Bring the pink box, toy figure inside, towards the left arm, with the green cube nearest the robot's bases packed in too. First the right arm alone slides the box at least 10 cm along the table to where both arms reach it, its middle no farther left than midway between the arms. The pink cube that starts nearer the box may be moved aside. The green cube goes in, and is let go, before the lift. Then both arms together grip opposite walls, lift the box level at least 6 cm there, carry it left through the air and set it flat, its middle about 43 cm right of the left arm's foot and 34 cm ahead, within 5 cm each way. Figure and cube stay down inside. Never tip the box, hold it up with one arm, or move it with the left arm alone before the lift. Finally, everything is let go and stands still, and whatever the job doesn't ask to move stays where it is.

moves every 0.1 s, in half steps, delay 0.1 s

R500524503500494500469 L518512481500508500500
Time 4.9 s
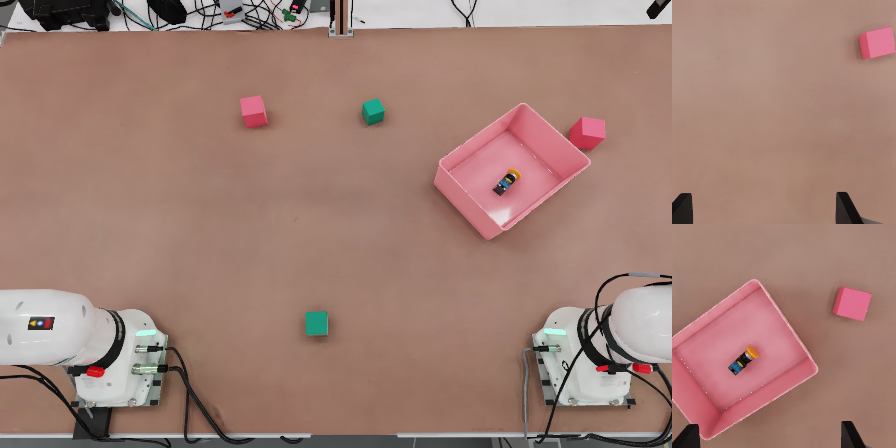C568 R639619392498600494600503507089e635562279 L373606392498600499600502497088e371562277

R500548503501488501469 L536526462500514500500
R498592507501478504469 L571548429500528500500
R498628510502470506485 L597564398501538499500
R498650510501464507500 L612572373504544499500
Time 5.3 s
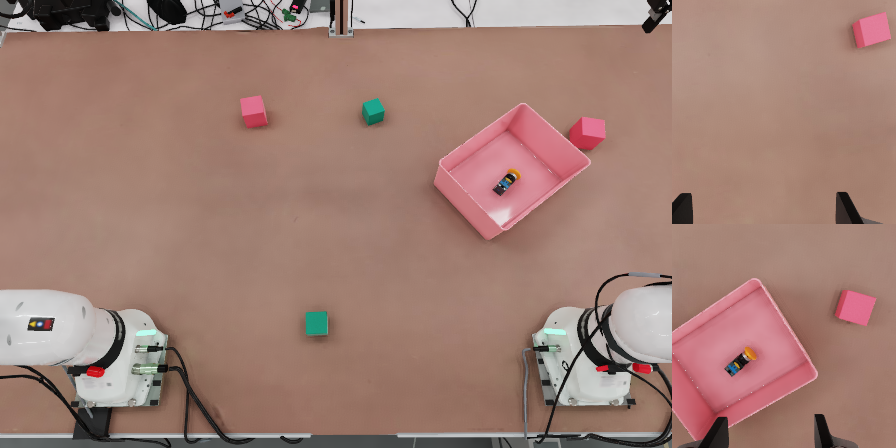C568 R639627393498600494599503512058e635562279 L379610389498600497599502490088e371561274

R497660508502462509500 L616578359506546498500
R495660507504462510500 L612580355506548498500
R493656507504462510500 L608582356506548498500
R491652508503462513500 L606582360507548496500
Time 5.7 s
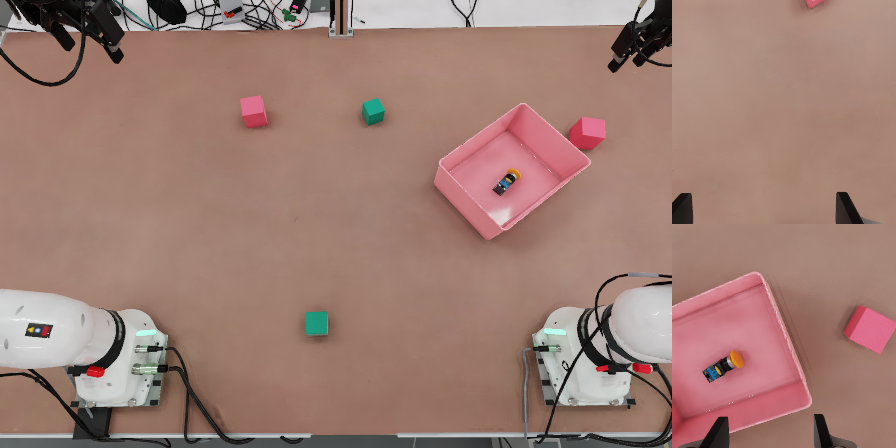C568 R640651394497600494595505531058e635562282 L397621371497600496595501467088e372562259

R488650511503462513500 L604584364507546496500
R488644513503462513500 L604582367507546496500
R488640513504464510500 L604582370507546496500
R489616512504470510500 L604580373506548495500
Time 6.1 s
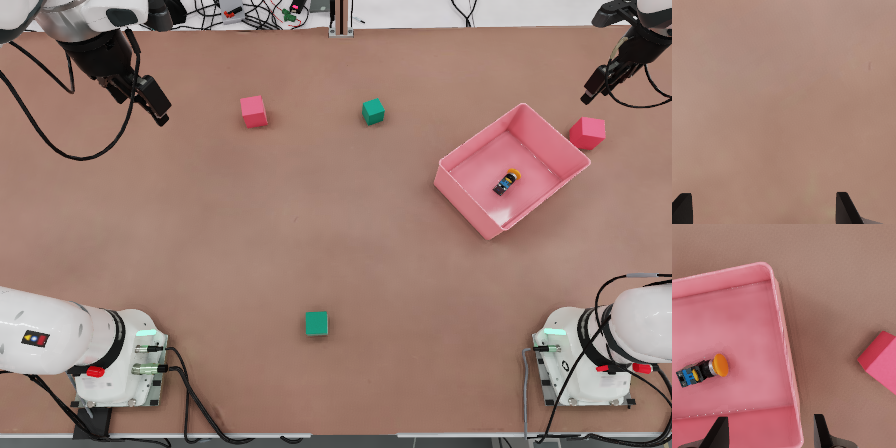C568 R640674395494600494587508549058e635564289 L415634352497600497584501446088e370564245

R489592512502476509500 L602580374506548495500
R490552509504486507500 L602578377504548496500
R491520511504492507500 L602578377504546496500
R491500508502496506500 L602576380504546496500
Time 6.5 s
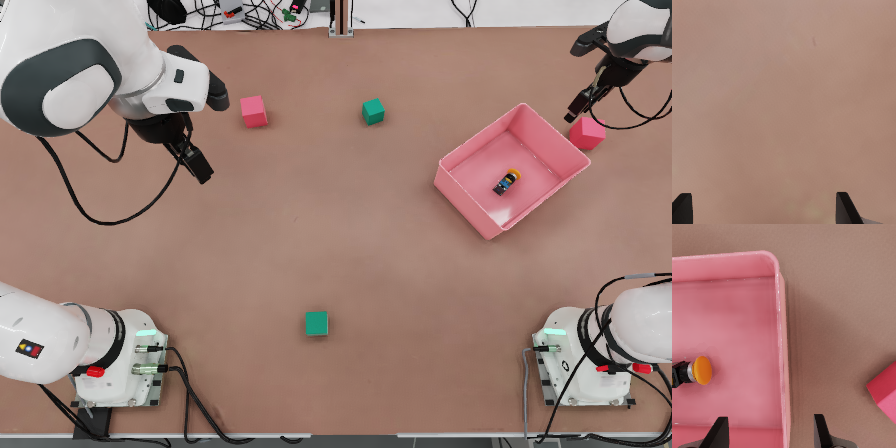C568 R640689395493599492581510558058e636566296 L433647334497600497569500428088e366566238

R490492506504498504500 L603576381506548495500
R491492505504498504500 L603574384505548493500
R491492505504498504500 L606576384503548495500
R493492504 L607578386502548496500
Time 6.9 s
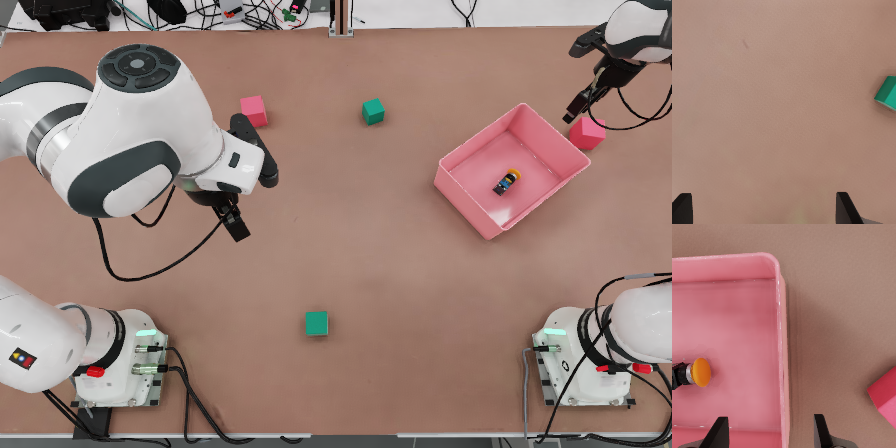C568 R639689396493599493580510559058e636566297 L449658316497600500550501413088e364567237

R494492502 L611584388499548496500
R497494500 L614592391497548497500
R497494500 L615598392495546497500
R499494499 L612608395493546498500
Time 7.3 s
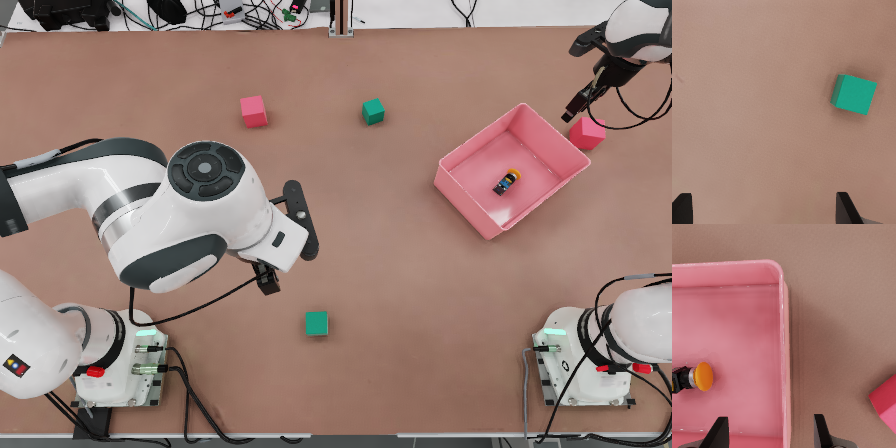C568 R638689396491599494580511559058e636566297 L465670299498600503528503404088e367565241

R500496500 L611614396493544498500
R500498497 L602620410494532500500
L594624422494518500500
L574610445493506501500
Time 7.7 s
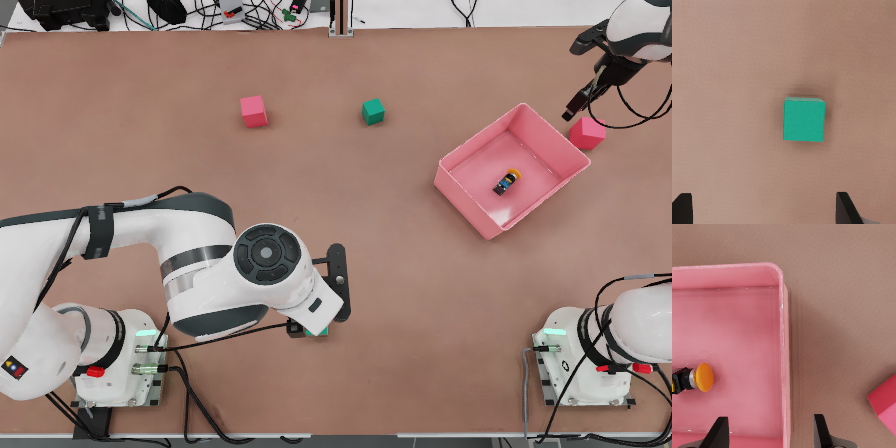C568 R638688397491599494580510559058e636566296 L478688284499600504508504400088e378563253

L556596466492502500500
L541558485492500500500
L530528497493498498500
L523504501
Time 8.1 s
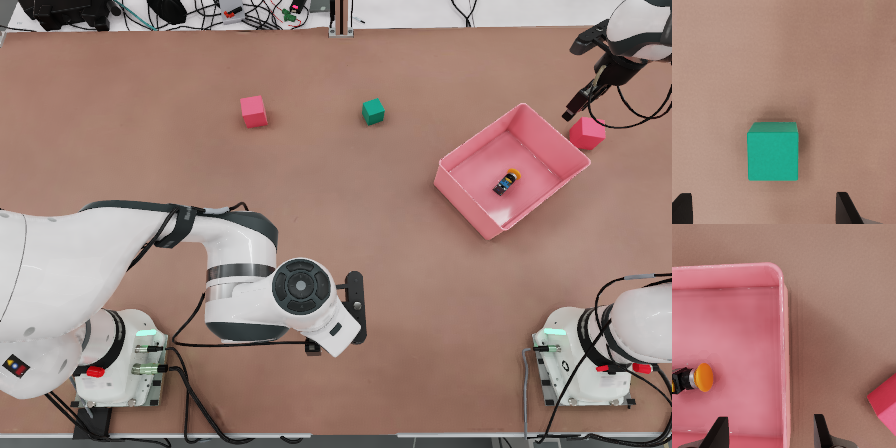C568 R638688397491599494580510559058e636566296 L484702278498600500505500400088e391564269

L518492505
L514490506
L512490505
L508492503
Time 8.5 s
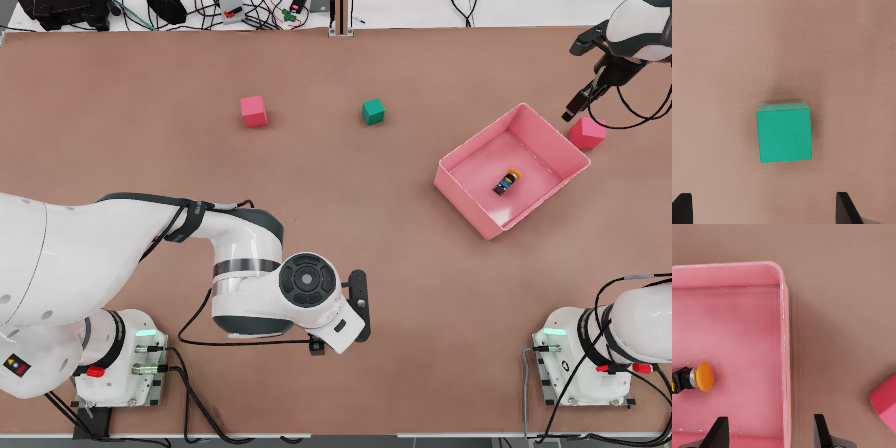C568 R638688396491599494580511559058e636566296 L486703278499600498506499400088e393564272

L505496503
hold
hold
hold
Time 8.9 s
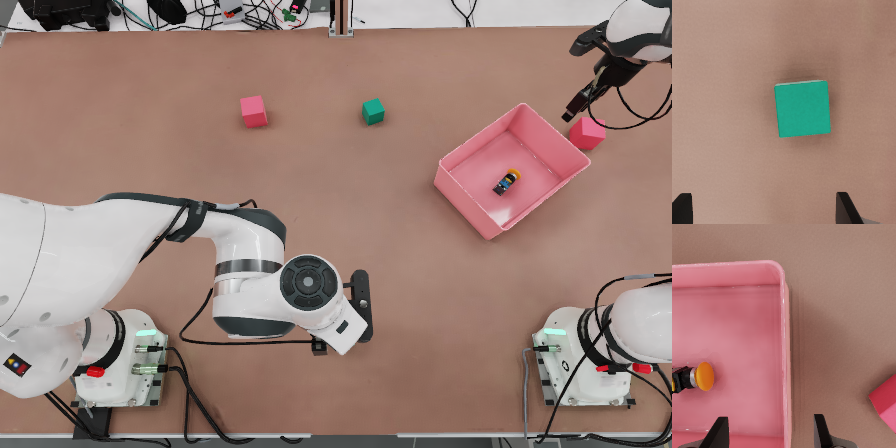C568 R638688396491599494580511559058e636566296 L487702278499600500506500400088e393564272

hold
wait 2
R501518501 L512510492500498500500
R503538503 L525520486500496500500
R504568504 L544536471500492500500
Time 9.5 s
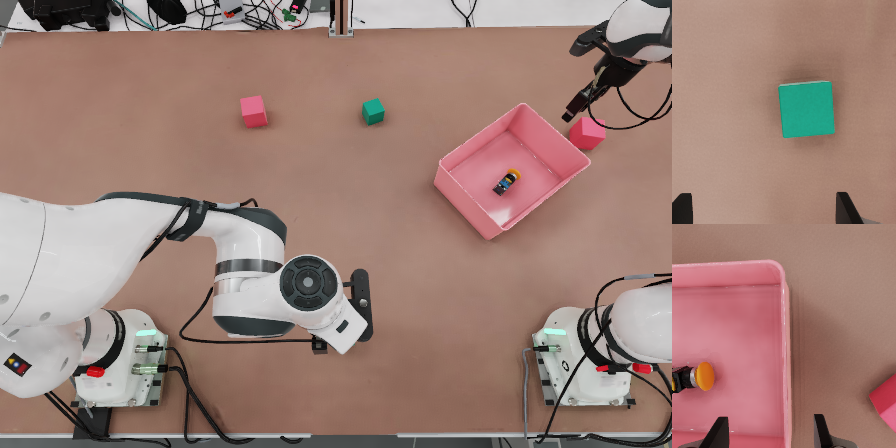C568 R638689396491599494580511559058e636566296 L487702279499600501507501400088e393564273

R505592509 L562550458494490500500
R503610513 L567556451490488501500
R502618514 L564560454489490502500
R501604516 L552562465490492504500
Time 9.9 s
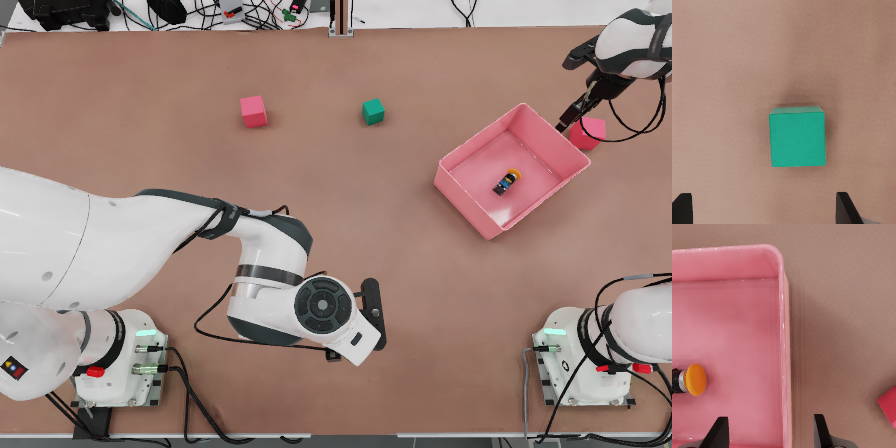C568 R639698394491599494580511559058e636567299 L494706275501600504512504401088e399567279

R498588515 L541562474493494504500
R495564518500500500460 L527566482494496502500
R493548517501498501460 L516570488
R493534517501498501460 L509578492
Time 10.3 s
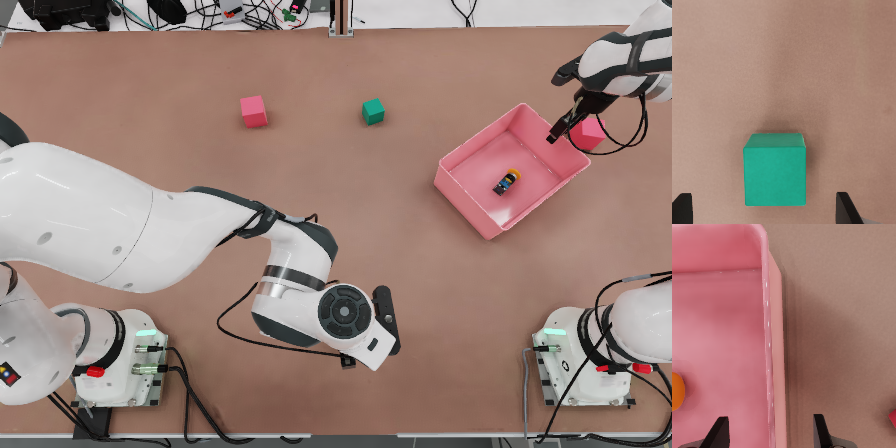C568 R639709394491599493580511559050e636570306 L499713272501600501515501401088e408573286

R493526517501498501460 L505584493
R495522515501500501473 L505578493
R496520517500500500483 L503568492
R496520517500500500494 L505554493498500504460
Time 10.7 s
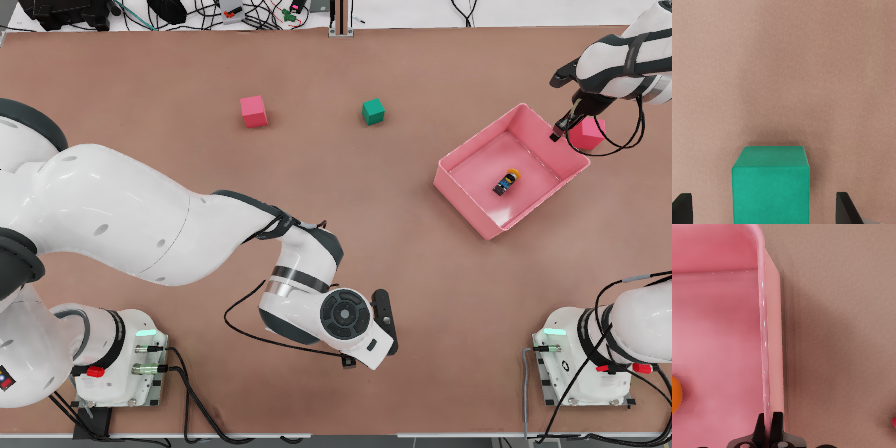C568 R639710394491599494580511559006e636570307 L499723272501600501515500401088e414577290

R496520517500498500494 L506542495500500503460
R482516510501502499494 L504528496500500503460
R470512503501506499494 L504520496500500503460
R443510487501512499494 L502516496500500503460
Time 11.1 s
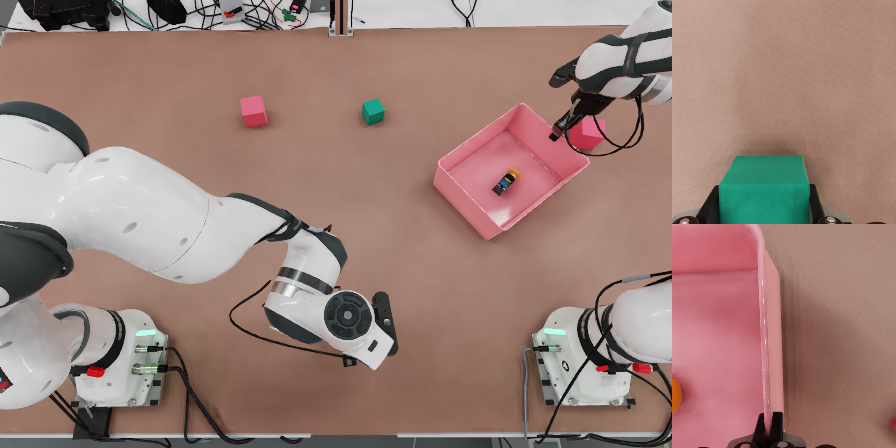C568 R638710395491599494580511559006e635571307 L500727271500600500515500401052e417580291

R421510468500520497494 L500516497500500503460
R397510450500528497494 L500516497500500503460
R380508428499530496494 L500516497500500503460
R369510410497532497494 L497490497
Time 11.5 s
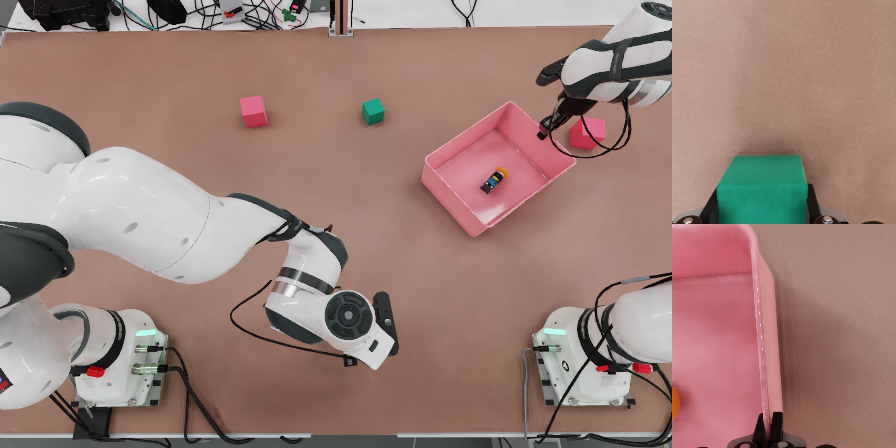C568 R629710395491600497584509554006e633570306 L500727271500600500515500401051e417580291

R367510402497532497494 L497464497
R370510399496532498494 L493416498
R374510401496532498494 L492368500
R377510404494532500494 L489330521503486503490
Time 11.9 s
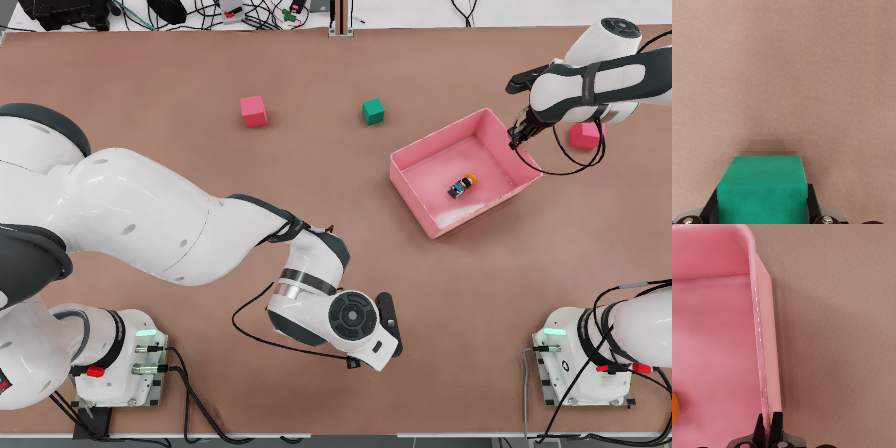C568 R608710387492600499591508541006e628568301 L502724270500600498517498401051e416579290

R378510405496532498494 L482314543507472502490
R376510409496530498494 L477336585510458502490
R376512412496530498494 L475366616507450502490
R376512418496530498494 L475414643505446503490
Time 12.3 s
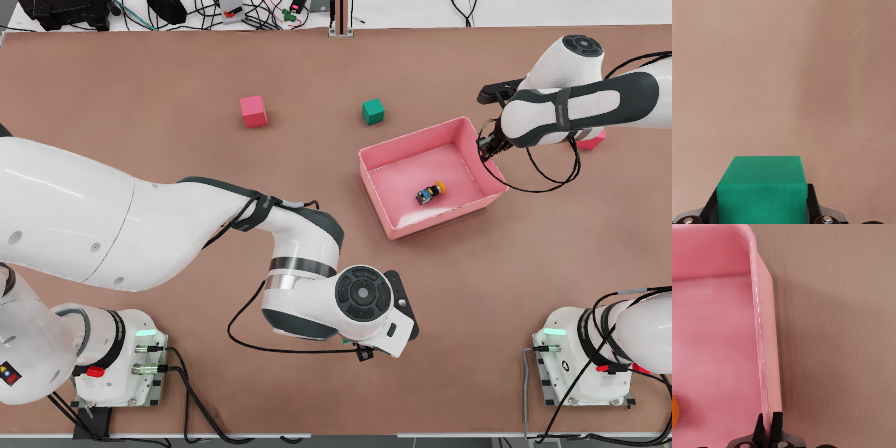C568 R589710379491600500596508528006e624567297 L504701275501600498532498405051e405571284

R376512420496530498494 L480454655501442504490
R380514428496528498494 L485480658498438504490
R385514437496528498494 L491492652496438504490
R405516453497522497494 L498496649494438502490
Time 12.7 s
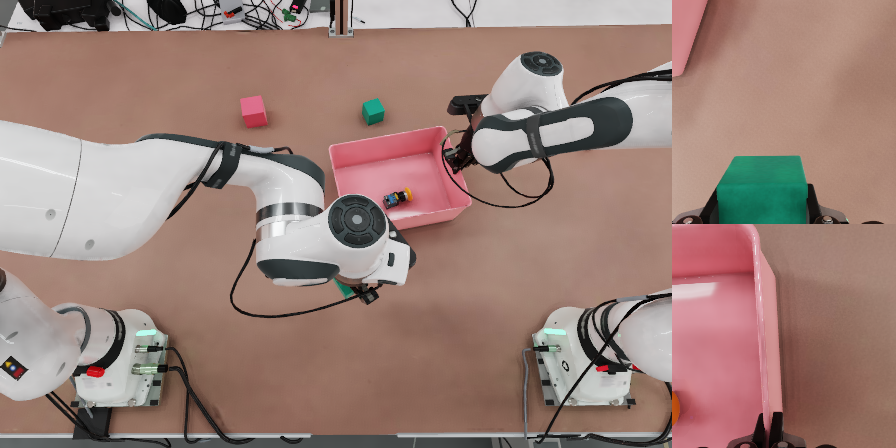C568 R569710370491600500598509515006e620567295 L502693300501600502559501419051e399568284

R424516469497520497494 L504498646494440502490
R455516486499512496494 L508500648494440502490
R479516497499508496494 L511500651494440502490
R493516504499504496494 L512500652496440504490
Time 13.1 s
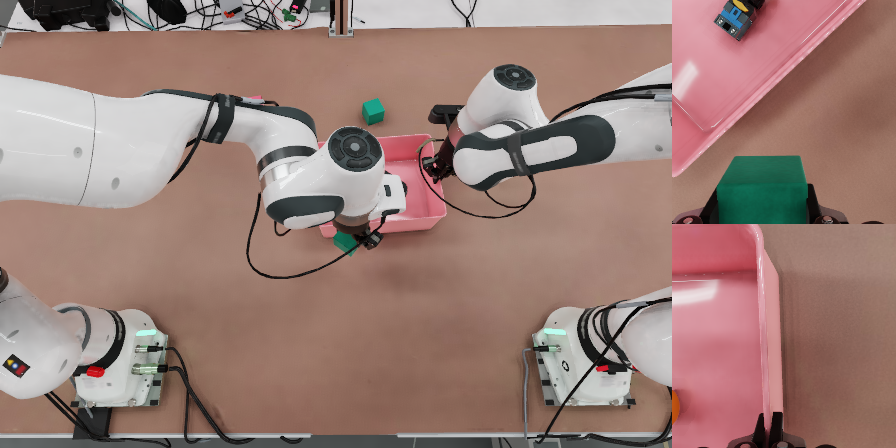C568 R557711364490599500599510507006e617567294 L503693323501600501582500442051e401571291

R498516504500504494494 L512498655496440504490
R498516504500504494494 L514498654497440503490
R498516504500504494495 L515496655497440503490
R498516504500504494495 L514496648496444501490
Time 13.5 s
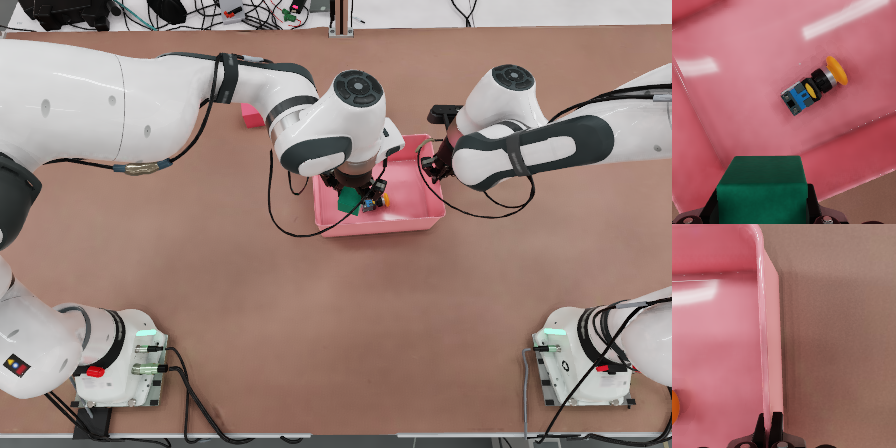C568 R557711364490599500599510507006e617567294 L504693347501600501596500471051e405577301

R498516504500504494495 L514496645496446501490
R498516504500504494495 L514494618496456501490
R498516504500504494495 L513494593496464501490
R498516504499504496495 L514492552497478503490
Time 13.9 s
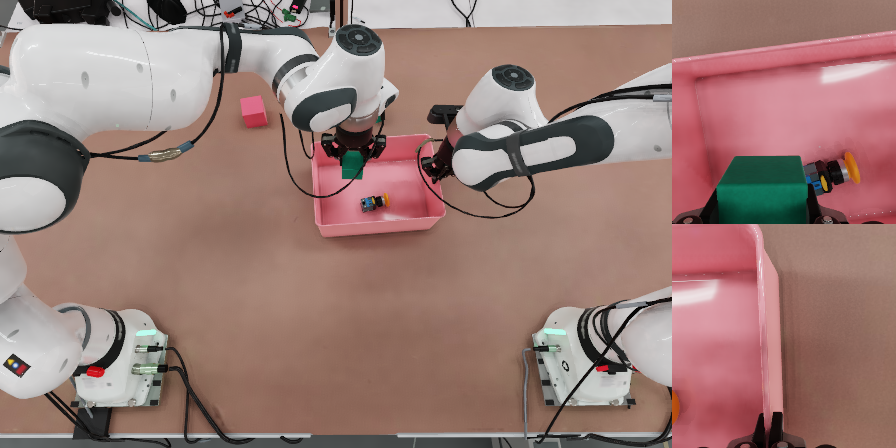C568 R557711364490599500599510507006e617567294 L505694368501600501600499498051e408584309

R498516504499504496494 L511490522497488503490
R498516504499504496495 L508488503
R498516504499504496494 L503486497
R498516504499504496495 L499486496
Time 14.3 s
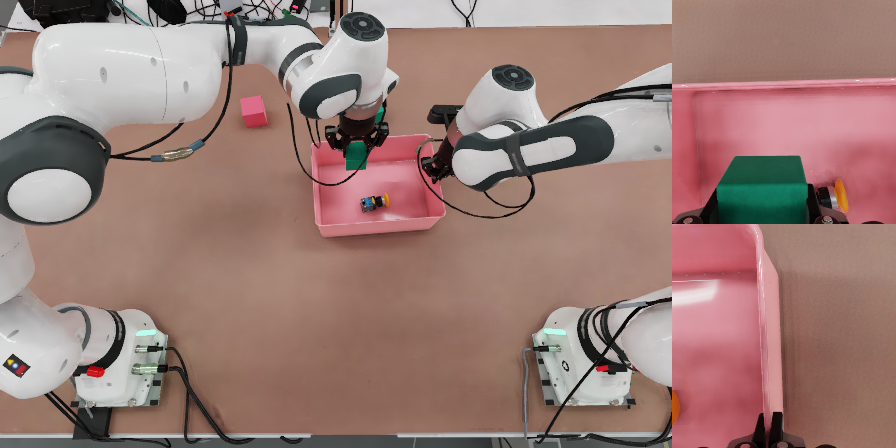C568 R557711364490599500599510507006e617567294 L506695373501600500600499506051e411588312

R498516504499504496495 L496486498
R498516504499504496495 L496488501
R498516504499504496495 L496492501
R498516504499504496495 L497496500
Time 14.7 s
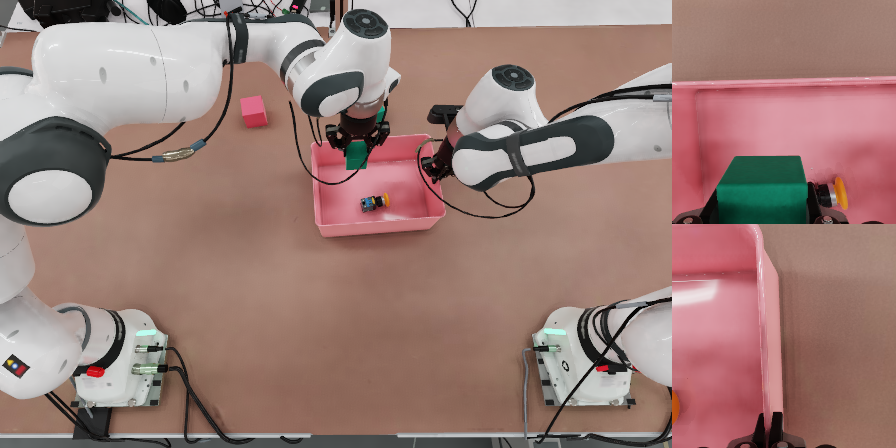C568 R557711364490599500599510507006e617567294 L506693373500600499600500506051e411588312

R498516504499504496495
R498516504499504496495
R498516504499504496495
R498516504499504496494
R498516504499504496495 L500522497
R498516504499504496494 L501542499
R498516504499504496495 L503576500500498500490
R498516504499504496495 L507604502
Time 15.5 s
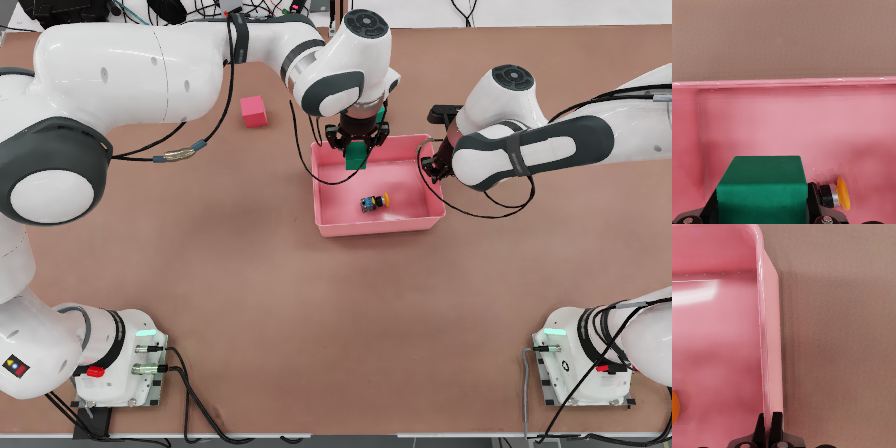C568 R557711364490599500599510507006e617567294 L506695373499600499600501506051e411589313

R498516504499504496495 L510624502
R498516504499504496495 L510632502
R498516504499504496495 L508620500
R498516504499504496495 L506604500
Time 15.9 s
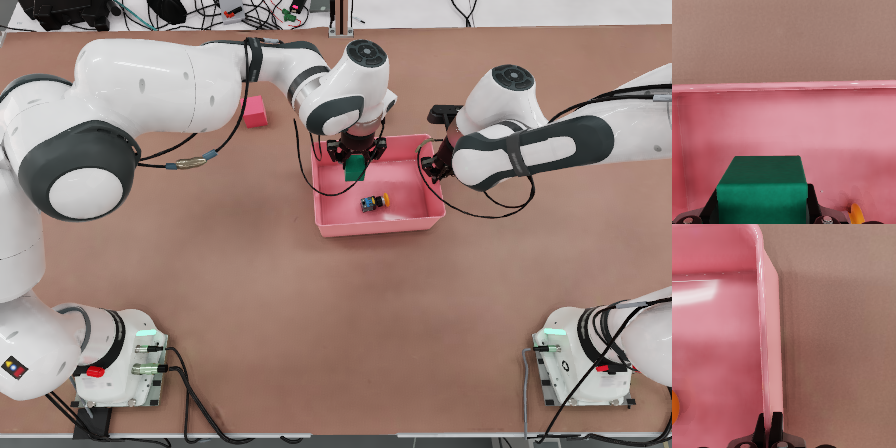C568 R557711364490599500599510507006e617567294 L506711373498600498600502506051e415595316

R498516504499504496495 L506576500
R498516504499504496495 L507554502503498495490
R498516504499504496495 L507536502503498495490
R498516504499504496495 L507526505504498496490
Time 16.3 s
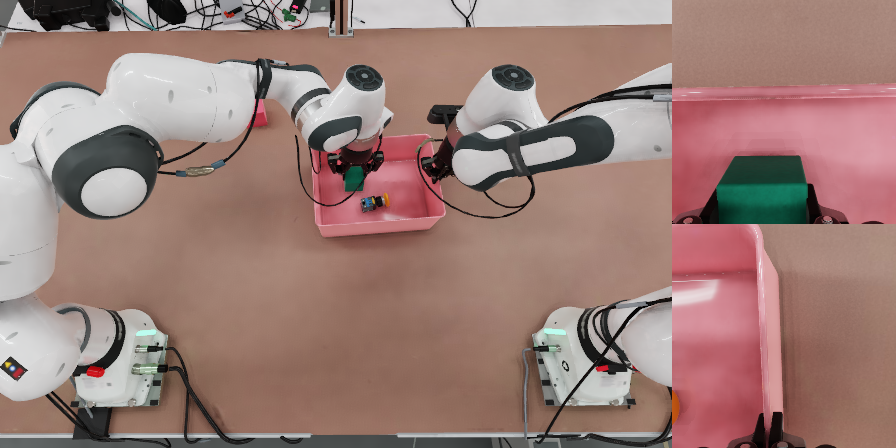C568 R557711364490599500599510507006e617567294 L506723373498600498600502506051e417600319

R498516504499504496495 L505518503504498496521
R498516504499504496495 L507516502503498497521
R498516504499504496495 L507514502503498497521
R498516504499504496495 L506514500503498497516
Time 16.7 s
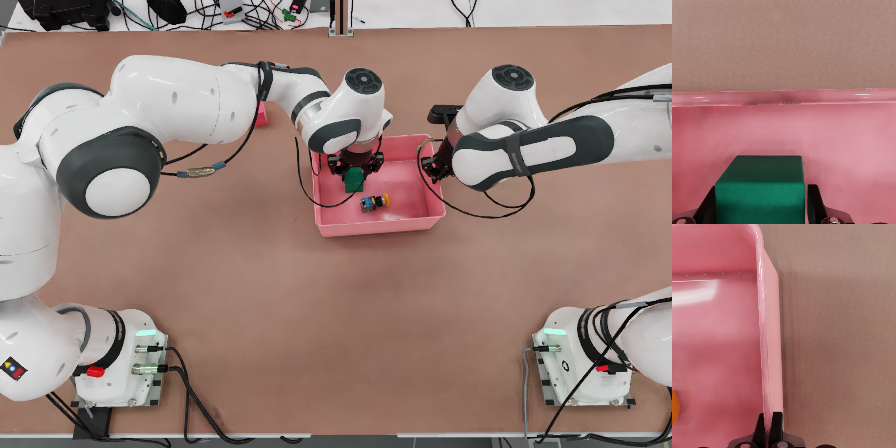C568 R557711364490599500599510507006e617567294 L506725373498600498600502506063e418601319

R498516504499504496495 L507514502
R498516504499504496495 L507512502
R498516504499504496495 L507486502
R498516504499504496495 L504460502
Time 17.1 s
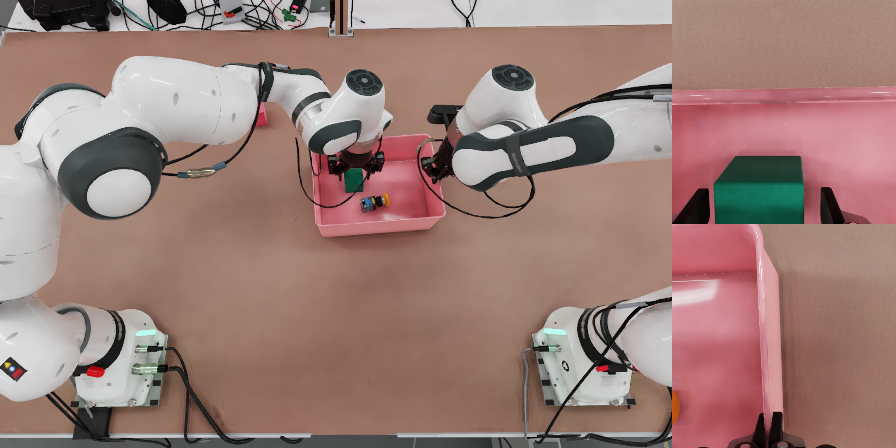C568 R557711364490599500599510507006e617567294 L506725373498600499600502507072e418601319

R498516504499504496495 L503410500
R498516504499504496495 L500366500
R498516504499504496495 L482336486500498494486
R498516504499504496495 L463324471498498491486
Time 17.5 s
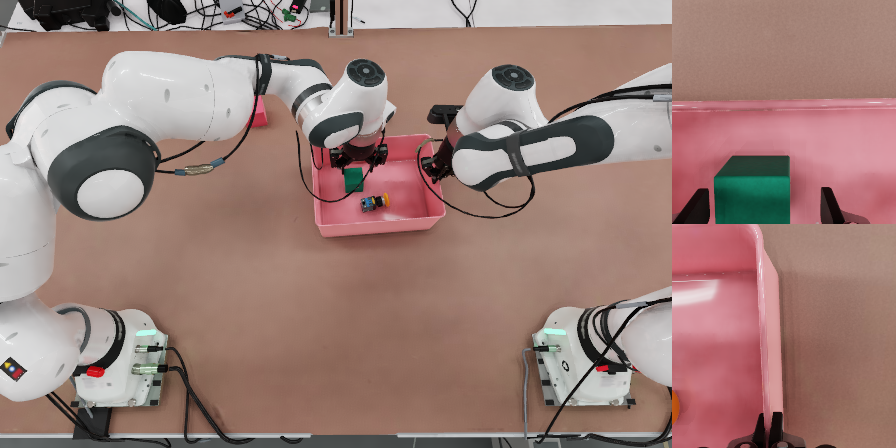C568 R557711364490599500599510507006e617567294 L508716375500600501600500507072e416598317

R498516504499504496495 L417368446495500488486
R498516504499504496495 L370416423492502488500
R498516504499504496495 L345468410492504488500
R498516504499504496495 L338500408495504488500
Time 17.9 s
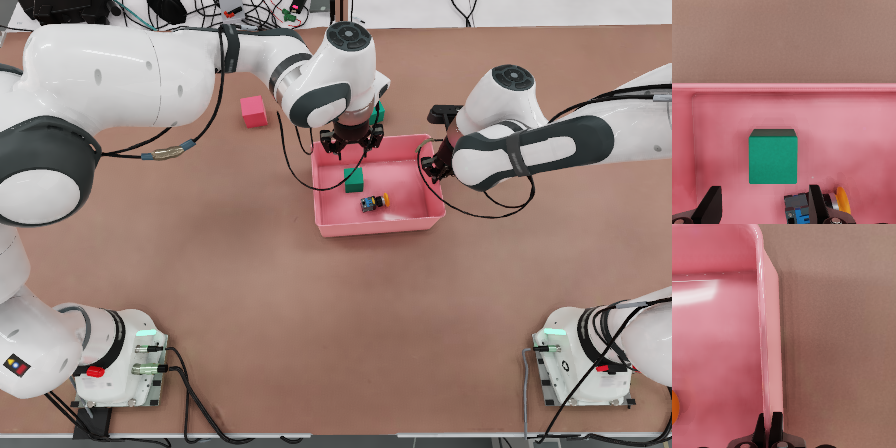C568 R557711364490599500599510507006e617567294 L502697372505600502599495509058e407584310

R498516504499504496495 L360510418498502489500
R498516504499504496495 L385508428499502490500
R498516504499504496495 L428520446499502493500
R498516504499504496495 L458532462
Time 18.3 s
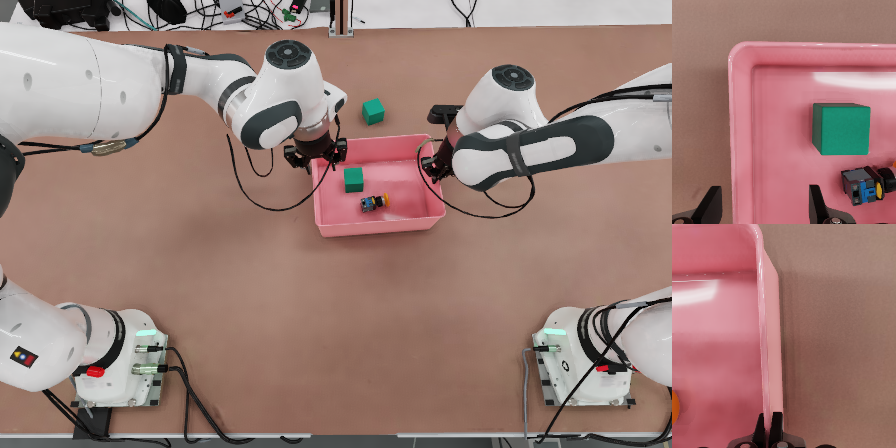C568 R557711364490599500599510507006e617567294 L484699364510600500599490509058e397574302

R498516504499504496495 L485554474
R498516504499504496495 L497570481
R498516504499504496495 L502570487
R498516504499504496495 L503566495
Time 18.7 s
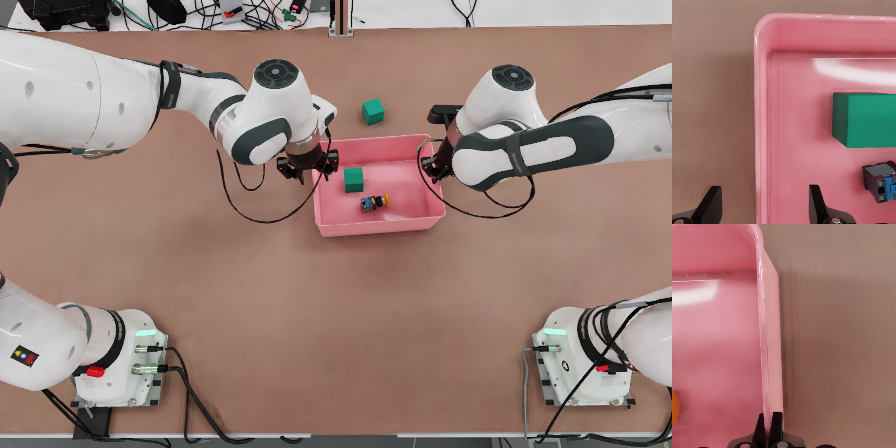C568 R557711364490599500599510507006e617567294 L482706361511599500599489509058e396573302

R498516504499504496495 L503550497500502500460
R498516504499504496495 L501536499501502499460
R498516504499504496495 L503518500501502499460
R498516504499504496495 L501506501501500499460
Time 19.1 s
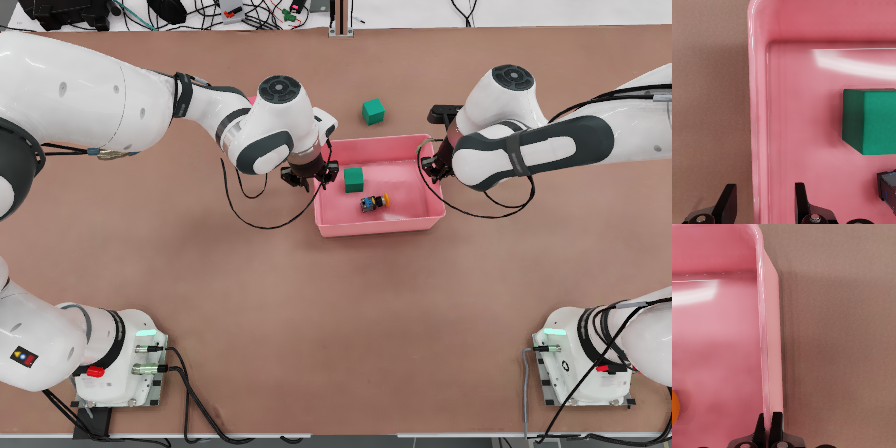C568 R557711364490599500599510507006e617567294 L482714360511599499599489508031e398576306

R498516504499504496495 L501500501503500500477
R498516504499504496495 L500500503503500500482
R497516503 L504498502501500499495
R497516503 L506498500501500499495
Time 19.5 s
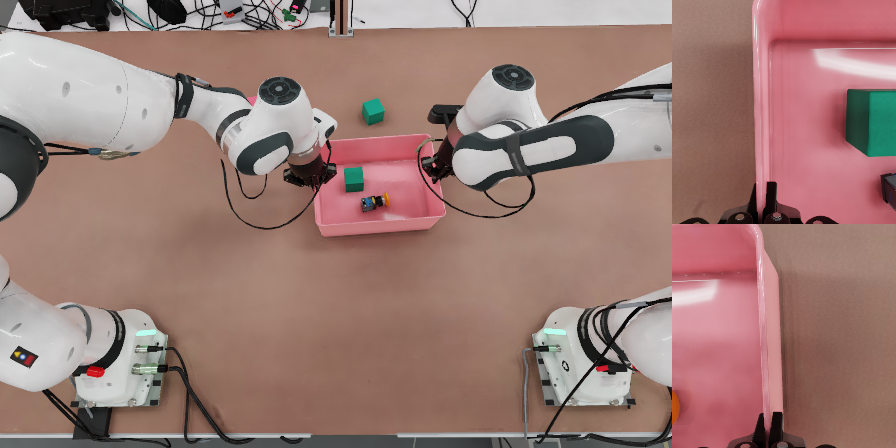C568 R557711364490599500599510507006e617567294 L481714360511599499599489508005e398577306

R497516503 L506498500501500499495
R497516503 L506498500
R497516503 L506498500
R497516503 L506498500
R497516503 L504498499
R497516503 L504498499
R497516503 L504498499
R499494501499500499495 L503486500
R501474499499500501495 L500472500501504499495
R501440499 L500438500
R501406499 L500406500
R499378499 L497382497
R496360496 L495366494
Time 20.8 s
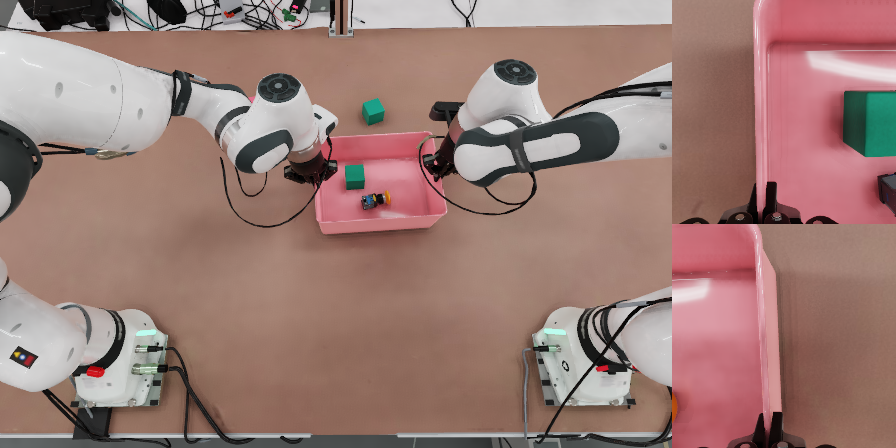C568 R558707365490600499599510506006e618566292 L482710361511599501599488507005e397575304

R475368490 L474378486
R456386483 L454398482494504500495
R418422474 L416432475494504500495
R387448469 L386462468494504500495
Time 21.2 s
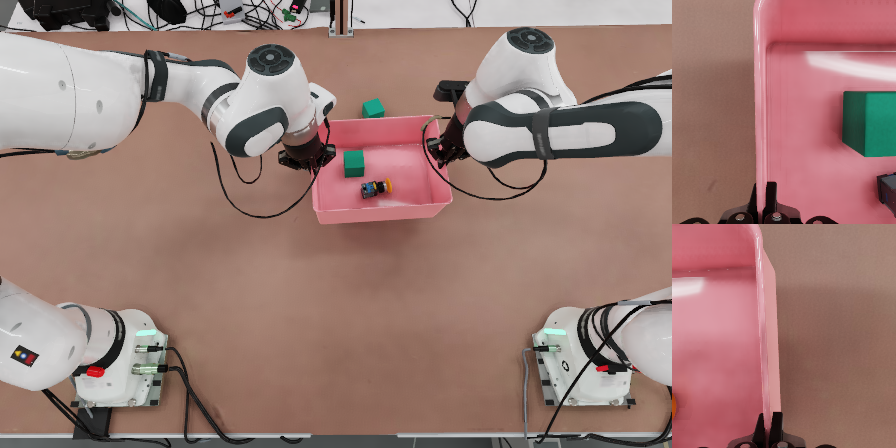C568 R556693365490599500599510506006e621564284 L480695362511599503599489507005e393570296

R363466467 L362480462494502500495
R352476469 L351486459
R350482476 L348490459
R350486481 L349490463
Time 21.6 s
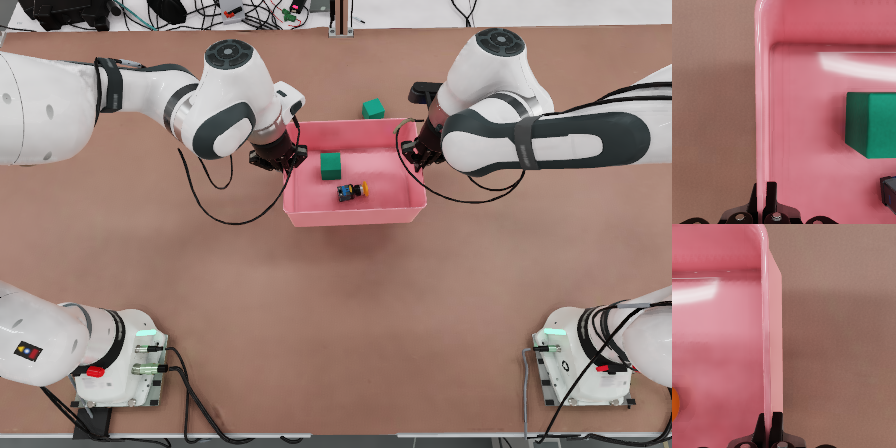C568 R539690360489599500599511506006e618564285 L464693359510599500599490505005e386565286

R358508485 L357512466
R368526487 L367532468
R397560493 L398566473
R424588498 L423592477
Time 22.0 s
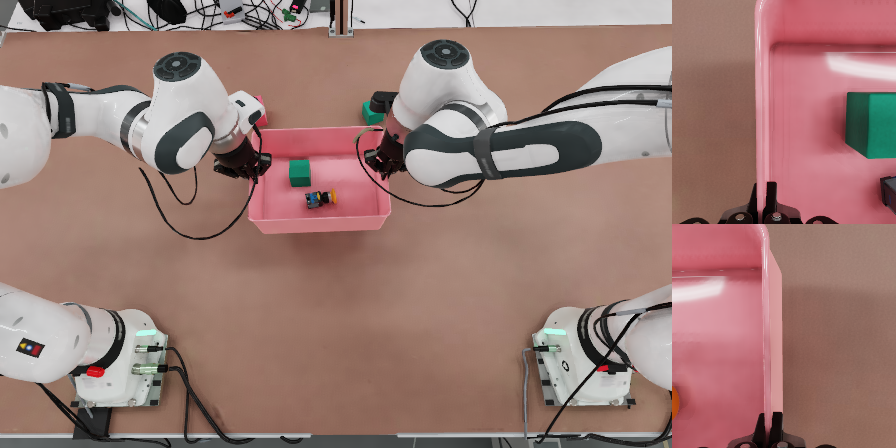C568 R521693356489599499599511506006e611568293 L445696355510599501599490505005e381562277

R453588504 L453592486
R474578507 L474586491
R488552513 L489566499495500497495
R492530515506502498494 L493550504
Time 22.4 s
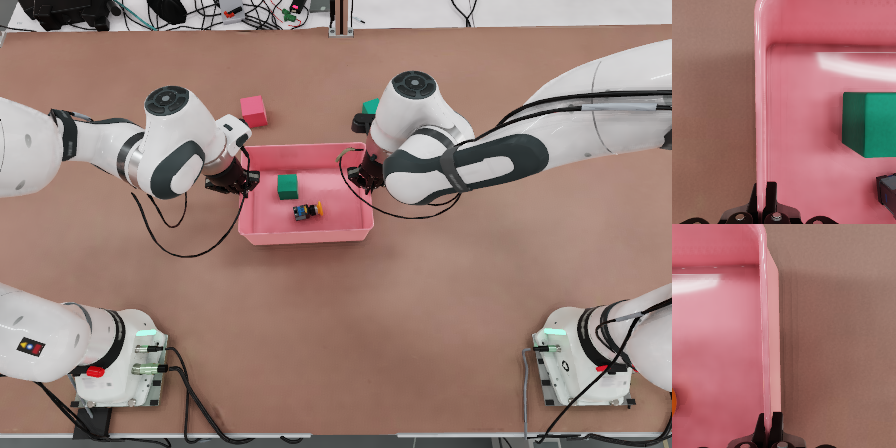C568 R514708355488599497599512507006e603575302 L438709352510599502599490506005e382563281

R492510515506502498494 L493532507
R492502515506502498494 L493520507
R495506512506500498540 L494514502497502500540
R494506511506500498540 L494512502497502500540
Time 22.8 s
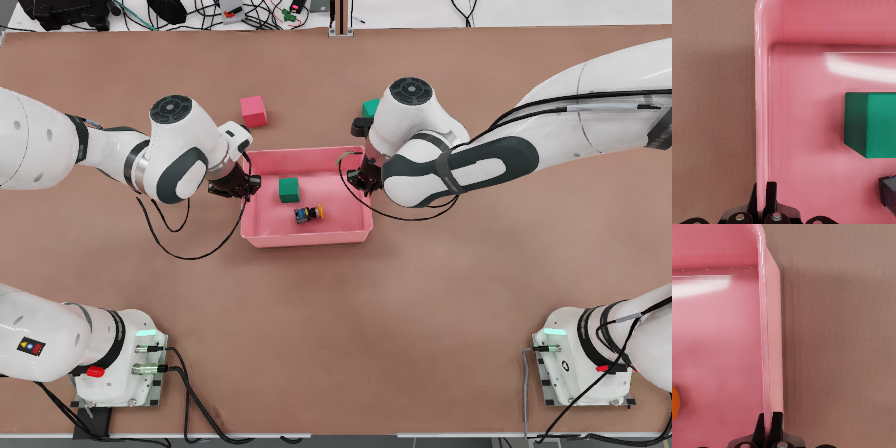C568 R514711355489599497599512506006e602576304 L438713352511599502599489507005e383564286

R495506510506500498540 L494510502497502500540
R497504511506502498540 L492510497494502500540
R501482513506502498529 L488498495493502501526
R503464516506502498516 L486484494493502501513
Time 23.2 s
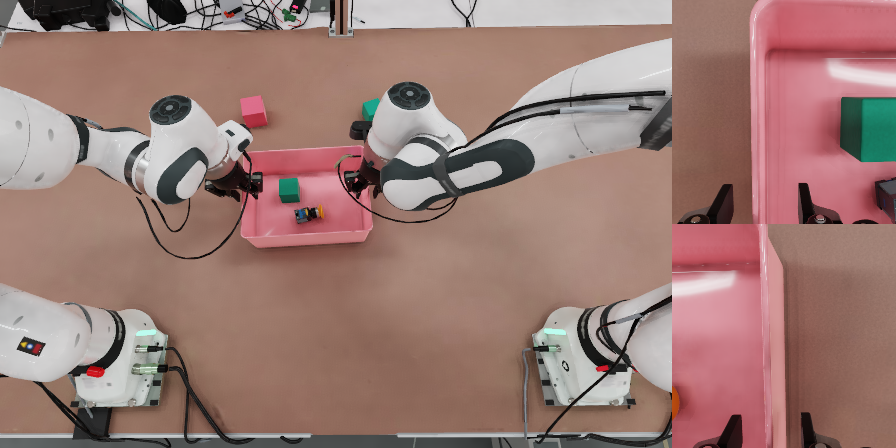C568 R513713355488599498599512507048e601577304 L438713353512599503599488507050e383564286

R506436513 L483456493493502501500
R514412509 L479430492493502501500
R525382504 L472396490493500501500
R531358499 L468370488
